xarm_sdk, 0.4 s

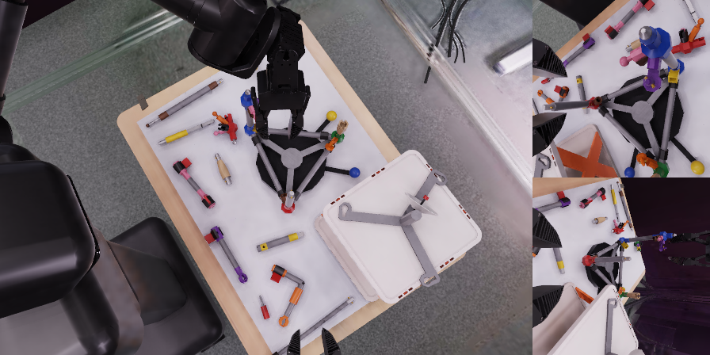R 297 -303 272, 44 77 -46, 87 -49 0, 39. L 449 50 285, -17 -27 -95, 87 -49 -2, 38. Camera 270 -193 1102, 13 21 -97, 85 -53 0
right.set_servo_cartesian([296.9, -302.7, 272.1, 179.7, -62.6, 60.7])
right.set_gripper_position(353)
left.set_servo_cartesian([448.9, 50.1, 284.5, -178.7, 18.5, 60.9])
left.set_gripper_position(345)

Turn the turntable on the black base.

right.set_servo_cartesian([296.6, -302.7, 272.1, 179.7, -62.6, 60.7])
right.set_gripper_position(360)
left.set_servo_cartesian([445.3, 2.3, 241.1, -178.7, 28.4, 57.5])
left.set_gripper_position(354)
